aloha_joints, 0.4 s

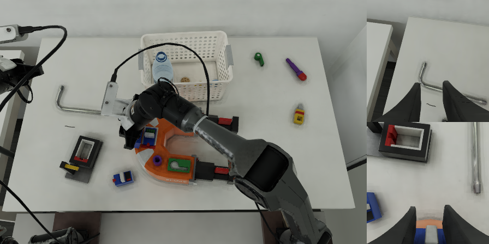R joints 51 124 -111 20 58 -40, 287 151 120, 4 46 -89, 99 -13 -2, 25. L joints 12 76 -80 -4 57 2, 356 359 304, 65 12 -75, 17 -98 0, 21. Camera 2 5 856, 39 -1 -92, -1 -100 1
[0.202, 1.334, -1.399, -0.066, 0.994, 0.031, 0.24, 0.883, 2.172, -1.938, 0.343, 1.018, -0.700, 0.29]

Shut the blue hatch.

[0.202, 1.334, -1.399, -0.066, 0.994, 0.031, 0.24, 0.883, 2.158, -1.938, 0.341, 1.008, -0.703, 0.29]
